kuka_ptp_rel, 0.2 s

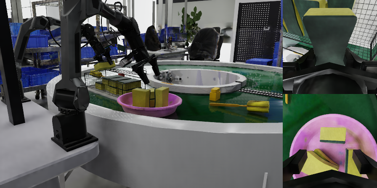R joints 16 100 -75 -25 64 -79, 368 -271 147, 28 -34 -90, -93 -31 -18, 85. L joints -4 116 -96 -24 56 2, 477 199 142, 35 -35 -87, 1 93 -37, 49. Camera -315 -960 327, 65 72 -25, 74 -67 0

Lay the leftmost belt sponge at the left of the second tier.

R: PTP_REL {A1 -0.11, A2 -0.21, A3 0.03, A4 0.32, A5 -0.16, A6 0.07}
R: GRIP(84.7)
L: GRIP(35.8)
